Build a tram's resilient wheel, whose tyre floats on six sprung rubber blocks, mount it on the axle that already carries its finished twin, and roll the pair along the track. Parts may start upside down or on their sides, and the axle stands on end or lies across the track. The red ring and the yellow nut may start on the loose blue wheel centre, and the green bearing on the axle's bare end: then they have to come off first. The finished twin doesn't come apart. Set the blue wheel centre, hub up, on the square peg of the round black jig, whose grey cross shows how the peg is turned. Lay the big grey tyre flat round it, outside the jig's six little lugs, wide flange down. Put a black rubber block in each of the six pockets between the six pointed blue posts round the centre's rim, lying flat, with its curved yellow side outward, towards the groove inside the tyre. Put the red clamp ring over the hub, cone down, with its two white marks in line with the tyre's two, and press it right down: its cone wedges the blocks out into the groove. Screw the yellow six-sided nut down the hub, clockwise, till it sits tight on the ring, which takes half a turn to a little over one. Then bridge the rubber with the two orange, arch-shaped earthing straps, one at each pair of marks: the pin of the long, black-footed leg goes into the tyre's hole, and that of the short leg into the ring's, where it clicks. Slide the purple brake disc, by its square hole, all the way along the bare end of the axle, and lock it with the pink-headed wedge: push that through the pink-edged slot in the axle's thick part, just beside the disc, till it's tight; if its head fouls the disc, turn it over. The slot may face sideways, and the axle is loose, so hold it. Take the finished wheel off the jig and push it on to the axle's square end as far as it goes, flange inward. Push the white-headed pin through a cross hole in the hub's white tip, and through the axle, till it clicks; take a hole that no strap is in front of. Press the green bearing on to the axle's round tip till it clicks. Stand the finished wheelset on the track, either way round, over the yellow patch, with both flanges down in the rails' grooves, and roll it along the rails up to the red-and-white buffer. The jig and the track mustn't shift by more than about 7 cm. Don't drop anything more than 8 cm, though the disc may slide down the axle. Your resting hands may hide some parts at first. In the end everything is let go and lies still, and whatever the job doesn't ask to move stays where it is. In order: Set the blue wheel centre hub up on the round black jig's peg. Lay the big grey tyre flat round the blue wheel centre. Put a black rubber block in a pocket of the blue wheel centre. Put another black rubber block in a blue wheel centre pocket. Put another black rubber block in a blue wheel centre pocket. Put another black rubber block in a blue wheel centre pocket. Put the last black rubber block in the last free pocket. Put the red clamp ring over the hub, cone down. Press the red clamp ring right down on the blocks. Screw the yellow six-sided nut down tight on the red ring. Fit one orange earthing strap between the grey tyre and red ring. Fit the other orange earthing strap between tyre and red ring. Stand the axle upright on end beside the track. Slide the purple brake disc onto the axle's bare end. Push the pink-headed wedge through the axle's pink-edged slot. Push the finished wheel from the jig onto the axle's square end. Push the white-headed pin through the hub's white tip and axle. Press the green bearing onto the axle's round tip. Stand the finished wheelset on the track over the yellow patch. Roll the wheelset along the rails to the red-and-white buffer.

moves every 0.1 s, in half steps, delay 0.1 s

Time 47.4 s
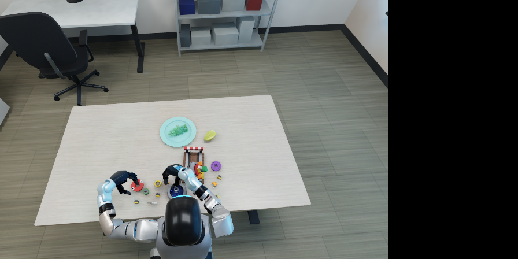C556 R465775352451551430421508561028e522758319 L419765341551580467555501584045e412742293

R564462457522466491508
R568474459522464493507
R556488471514474495506
R555496477514474497505
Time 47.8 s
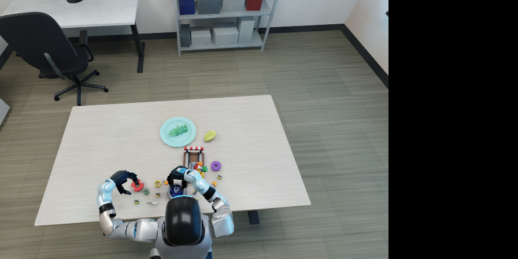C556 R475769345469563429410506544033e531759318 L419765341551580467555501584045e412742293

R565508481514474497505
R563510485514476497505
R559516487514474499505
R563526491516472497500
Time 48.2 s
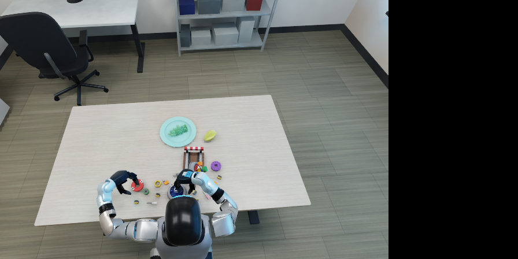C556 R485771341483569430405506529033e540758316 L419765341551580467555501584045e412742293

R550524495512480497500
R542534500512480499500
R542542504512478499500
R538538504508484496500
